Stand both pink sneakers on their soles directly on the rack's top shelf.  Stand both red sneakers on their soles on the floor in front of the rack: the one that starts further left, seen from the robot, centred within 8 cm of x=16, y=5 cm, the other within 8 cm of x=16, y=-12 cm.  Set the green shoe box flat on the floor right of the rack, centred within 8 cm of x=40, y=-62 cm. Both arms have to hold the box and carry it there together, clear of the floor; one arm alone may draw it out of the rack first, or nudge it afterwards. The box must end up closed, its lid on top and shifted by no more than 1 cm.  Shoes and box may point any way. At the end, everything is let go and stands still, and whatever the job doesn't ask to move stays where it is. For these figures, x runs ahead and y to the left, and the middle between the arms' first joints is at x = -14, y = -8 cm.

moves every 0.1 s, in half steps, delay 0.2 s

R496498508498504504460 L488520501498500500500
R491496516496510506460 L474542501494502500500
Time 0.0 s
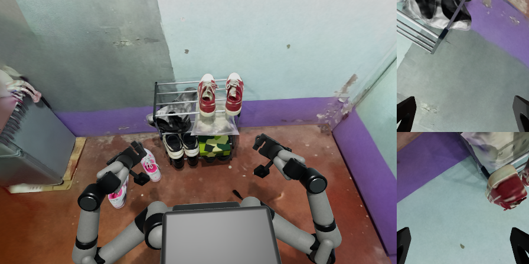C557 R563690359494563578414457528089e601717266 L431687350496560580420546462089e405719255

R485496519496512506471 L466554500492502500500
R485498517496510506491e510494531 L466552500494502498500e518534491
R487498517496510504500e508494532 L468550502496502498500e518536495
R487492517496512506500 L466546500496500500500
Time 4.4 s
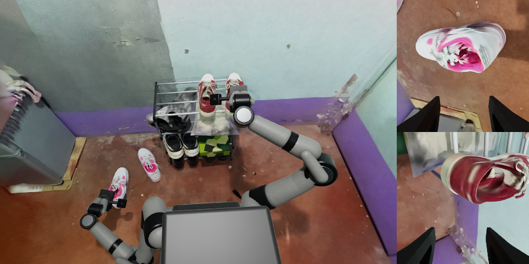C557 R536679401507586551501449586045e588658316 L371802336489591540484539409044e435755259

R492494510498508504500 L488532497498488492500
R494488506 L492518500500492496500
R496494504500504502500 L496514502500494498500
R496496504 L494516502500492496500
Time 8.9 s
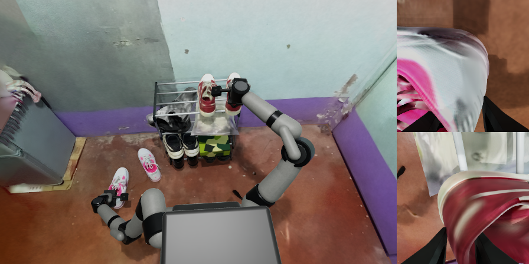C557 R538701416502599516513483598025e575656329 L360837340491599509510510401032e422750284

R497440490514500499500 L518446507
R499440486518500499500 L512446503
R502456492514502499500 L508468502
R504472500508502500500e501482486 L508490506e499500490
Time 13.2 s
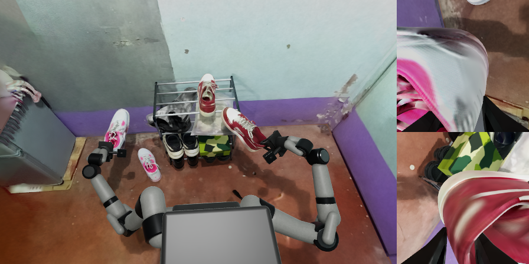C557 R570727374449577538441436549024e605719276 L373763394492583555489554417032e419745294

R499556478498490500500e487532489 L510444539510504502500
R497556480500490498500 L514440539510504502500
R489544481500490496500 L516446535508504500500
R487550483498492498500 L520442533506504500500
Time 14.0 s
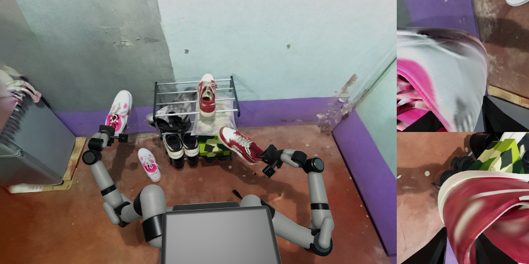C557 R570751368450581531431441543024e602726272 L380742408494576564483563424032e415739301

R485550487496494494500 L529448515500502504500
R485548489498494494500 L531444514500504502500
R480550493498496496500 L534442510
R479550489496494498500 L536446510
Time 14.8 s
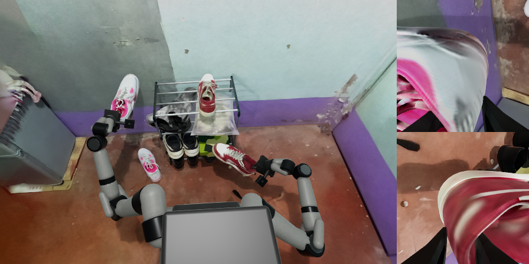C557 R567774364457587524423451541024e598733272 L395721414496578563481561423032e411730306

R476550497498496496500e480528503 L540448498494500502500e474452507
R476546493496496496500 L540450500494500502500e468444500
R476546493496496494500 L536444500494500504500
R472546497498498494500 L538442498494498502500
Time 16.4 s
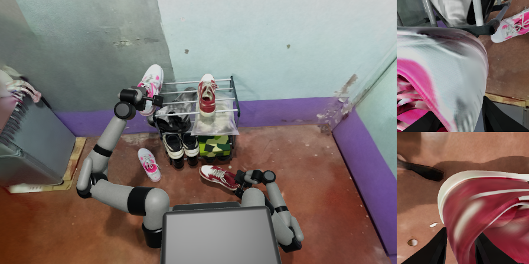C557 R549817360477597510412475540024e585748277 L432694413495592538487538408032e404681315

R468540502496502492500 L544482502484492499500e541426516
R464540498494502494500 L548472506488492499500
R464548504496502492500 L552466509488486499500
R472540507498502492500 L548478504488490499500
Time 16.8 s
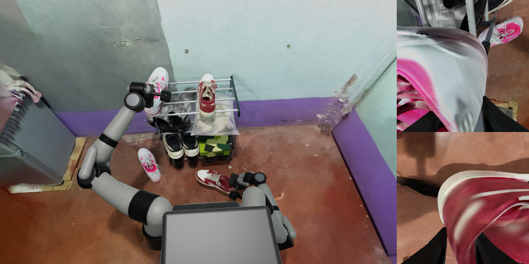C557 R544826360483598507411482541024e579752280 L440692414493596527494527404031e411668318

R476538499498502498500 L550486502488494497500
R476536505498502500500 L544492504486492499500
R482534507 L538498504486492499500e559456515
R484520503500502500500 L530492503492498500500
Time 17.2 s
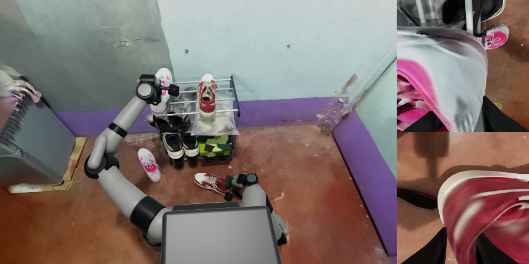C557 R541836360489599505410488541024e575755283 L448692414493599515502516401031e421658321

R488516503 L518494507
R490516503 L504506506
R492518502 L498514504e512484495
R492516500 L496518502e516480493
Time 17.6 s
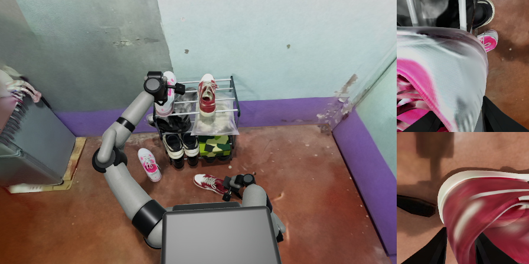C557 R540841360490599505410489541024e572756285 L453692414493599512502512401031e427654323

R490512503 L498504504
R490510503 L501494510
R492512502 L504500506
R492512500 L504508504500500500500e516486499
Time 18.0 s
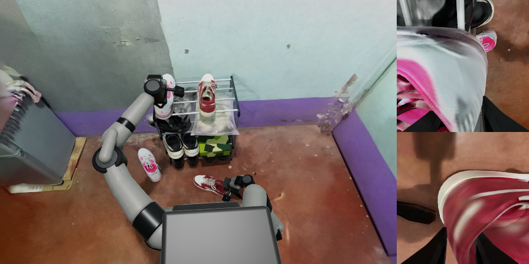C557 R540844360490599505410489541024e571756286 L452696414493599511504512401031e429652322

R492506500 L502506504e516486499
R492500500 L502494504
R492500500 L502494504
R492500498 L500496504
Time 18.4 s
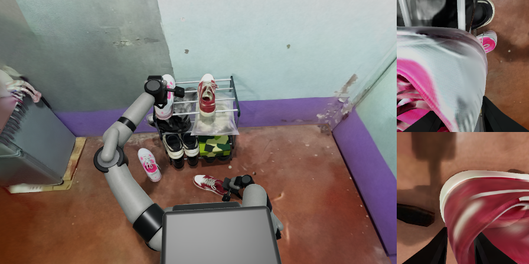C557 R540845360490599505410489541023e571756287 L452697414493599511505511401031e430651321

R494500498 L500496504
R496500498 L500496504
R496500498
hold
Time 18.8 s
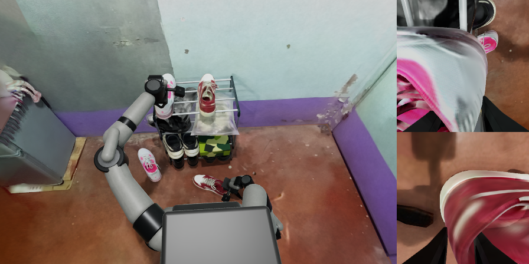C557 R539846360490599505410488542023e571756287 L452696414493599511504512401031e430651321

hold
hold
hold
hold
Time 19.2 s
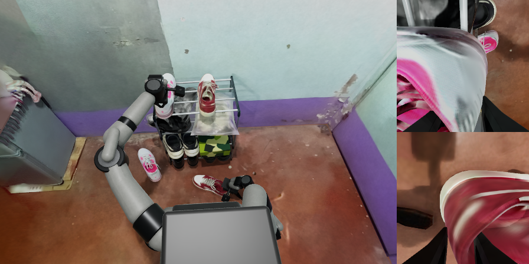C557 R539846360489599505410488542023e571756287 L452696414493599511504512401031e430651322

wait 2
R500500500500500500523 L500502500500500500515
R500500500500500500523 L500502498500500500515
R502502498500500498515 L500504498500500500511
R504504496 L500508498
R504502498 L500506498
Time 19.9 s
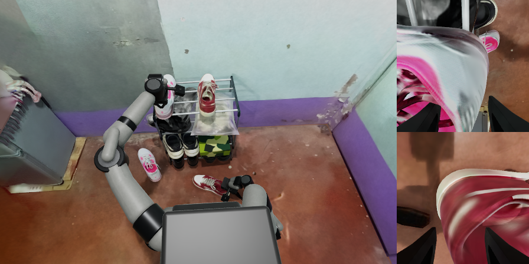C557 R538845361489599506410487542045e571756287 L453695415493599512504512401044e430650321

R504502498 L500506498
R504502498 L500504500
R504470500 L500456492510498500500
R504436504 L503408484520498499500
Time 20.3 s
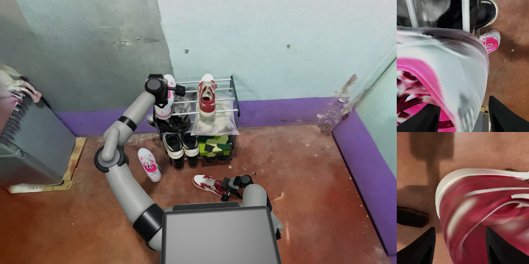C557 R538845361489599506410487542045e571756286 L453695415493599513504513401044e430649320

R501422510502500500500 L494432468520498499500
R502430508 L484482457512494497500
R496460498 L480520465502494498500
R488462505502500500500 L476536469498494498500
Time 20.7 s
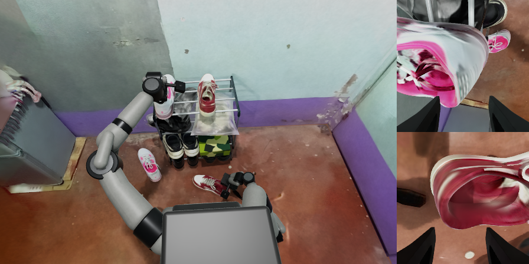C557 R536831364488599507411486543045e573756284 L454684409493597524504525403044e427646314

R483450513504502500500 L480534463500496496500e480494463
R483456515 L484528469e486492469
R485458517506504498500 L481524475502494498500
R481448523506506498500 L487528473504496498500
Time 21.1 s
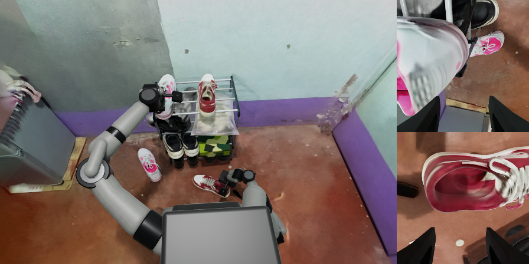C557 R533822365487599509411484542045e573755283 L450694402494598521507521402044e422645307

R477454519506502502500 L487528475
R481456519506502502500 L481536479
R475446521506504500500 L483546479500494498500
R475454519 L487542479
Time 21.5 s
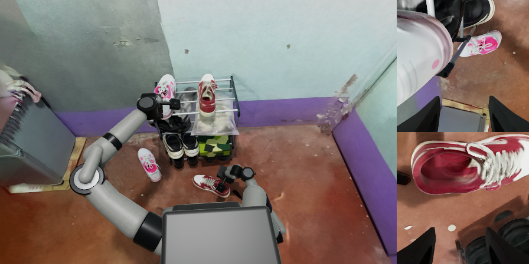C557 R530814369488598513412483544045e572756284 L448697399494597525508525404044e419646303

R477454521506502502500e515490521 L485544483
R477444523506504500500e521486525 L485548483500496498500
R483452519 L489540485
R487454521506502500500 L485548485e480522499
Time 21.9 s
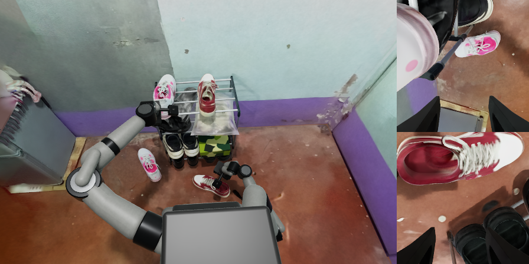C557 R524804373486598517414480546045e572755286 L446706396494597525510526404044e417648301

R479448521506502500500 L485550487500496498500e478524499
R479456515e521482527 L487544487
R477450523506502502500e526476533 L485544489
R483444525508504498500 L487552489498496500500
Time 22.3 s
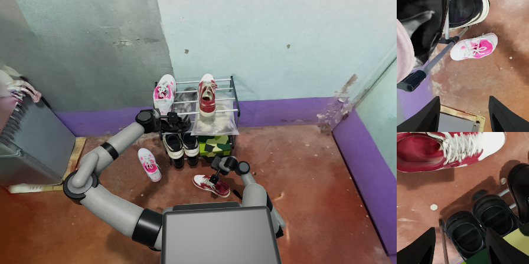C557 R519795377486597521414478547045e574754290 L444715393496597523512524404044e414651301

R483452519506502500500 L489546489
R481454519506502500500e518478533 L489548489
R477446523506504500500e522472543 L486550491
R485454521506500498500 L490540492498498498500
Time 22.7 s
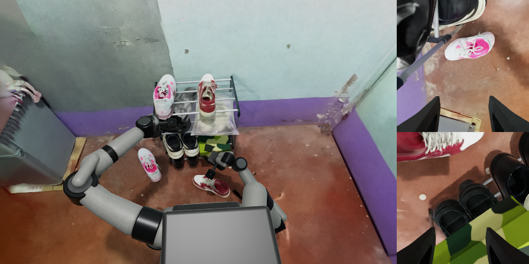C557 R516786380486596524416475548045e576751296 L442724392495597523513524404044e412654301

R487450523506502500500 L489550487
R479444521506504500500e510474539 L486554493500496500500
R477450517506502502500e520466539 L490544492e486524505
R485446521508504500500 L491550486e486528505
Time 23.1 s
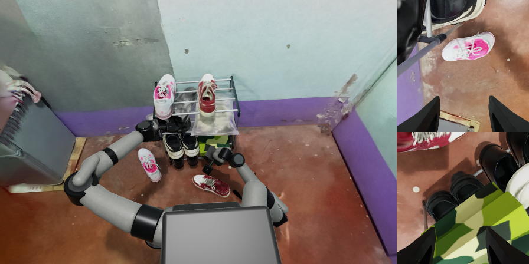C557 R511776384486595528417473549045e578747303 L440732391495597524514525404044e410657302

R489444523506508500500 L486552491498496498500
R485456513504504500500e512468535 L486540495
R483444519506506504500e516460541 L488544491
R489436523506510502500 L486552493
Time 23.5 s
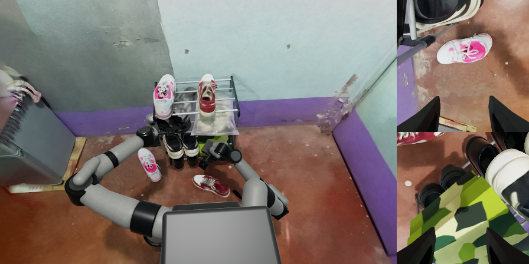C557 R507766388486594532419470551045e579743309 L439742389496598522516522404044e408661304

R491448520506508500500 L486544491498496500500
R487446515506508502500e506466534 L485550487
R487440515504512504500e508456540 L486552493500496498500
R495444518506508500500 L488542495
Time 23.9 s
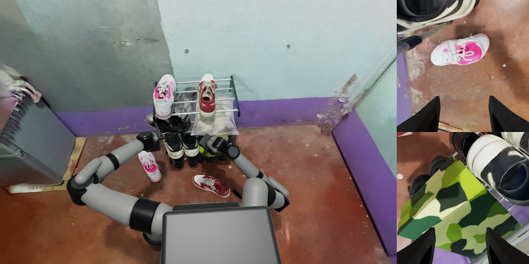C557 R505757391485593535423467555045e580737316 L437750387496598522517522404044e407665305

R497444516504510500500 L489550487498496496500e486532501
R493440514502516504500e508446538 L488554491502496496500e486536499
R491444514504512504500e512440537 L487546489
R499442518506512502500 L489550485498498496500
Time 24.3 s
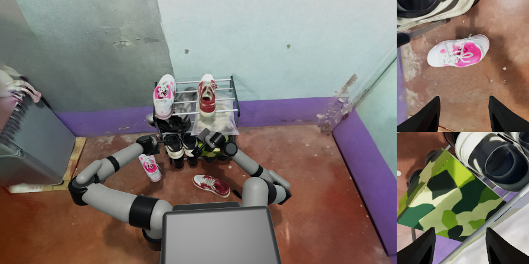C557 R503745394486592538430464561045e580730322 L434759387497597524521524405044e406670306

R501438516502518504500 L486552491502496496500
R500450510502512502500e512430531 L482542491502494498500
R503444514504514500500e511424529 L485546489500496496500
R509440516502522504500 L486552491502496494500
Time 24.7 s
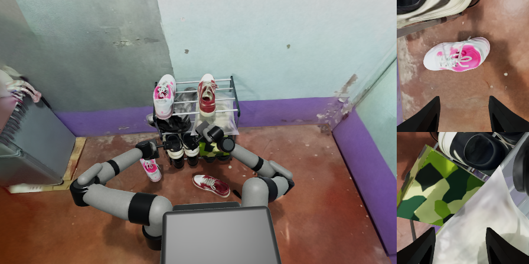C557 R501733396487590541436460566045e581719329 L433769385498597524523524406044e404675306

R505448514502516504500 L485544489502494496500
R505446512502516502500e501428518 L485548485502494494500
R507442510498522504500e501410520 L485554489504494492500
R507444514504516502500 L482542491502494496500
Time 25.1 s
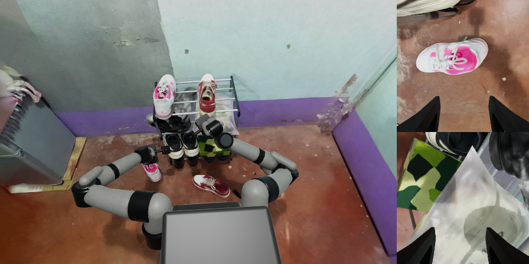C557 R502724398489590542447459574045e582706334 L431777384501596527525526407044e403679306

R507438518506518504500 L485546485502494494500e488532491
R507442514500522506500e492426510 L484552491506492490500e487538487
R505450510502516504500 L485544485502494494500
R503440512506516504500 L483554475500494494500
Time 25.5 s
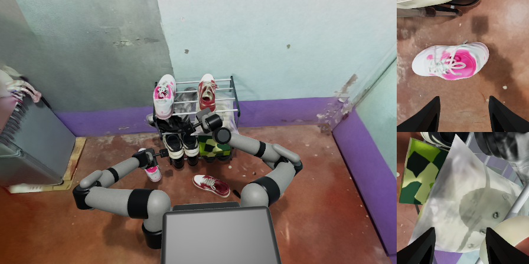C557 R503713400492590543459458581045e581693336 L428784385505594533531530410044e402684305

R505438512502522506500e484428503 L483554487506492490500
R503448510502516504500e488430497 L478538493506492494500
R500440510504514504500 L483546483504494494500
R503440512500520506500 L483552487508492490500
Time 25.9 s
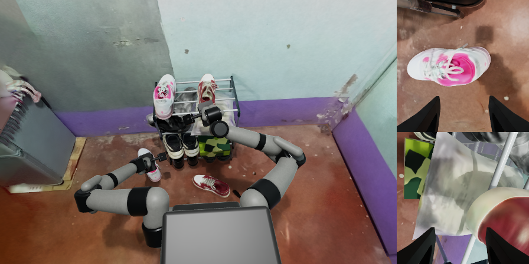C557 R504701402494589546470454584045e579681337 L425795381507594534536530411044e401690304

R502454508500516504500 L483542489504492492500
R498448506502514504500 L489544483502494492500
R500456504498516504500e479442489 L492540492506494492500
R502450508502516504500e479440487 L482538495506492494500
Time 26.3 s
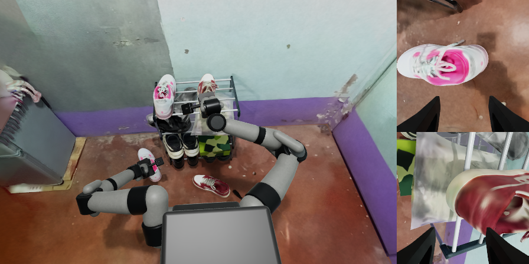C557 R505692404496588547482453587045e576670336 L423803379511591539540532414044e400695303

R496460506506508502500 L495530490500496494500
R498474504502506502500 L500522496502498494500
R502478504500508502500 L498518500504498494500
R502476504500508502500e487460485 L494518502504496496500
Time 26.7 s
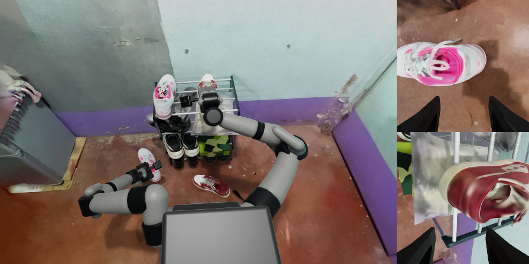C557 R505685405498588548490452587045e573662334 L421809377513590542544533416044e400699302

R498478502500506502500e485458483 L496520494e498522492
R500476506502506502500 L500516498502498496500e498520492
R502476506502506502500 L502516492
R500482502500506502500 L499518490500498498500
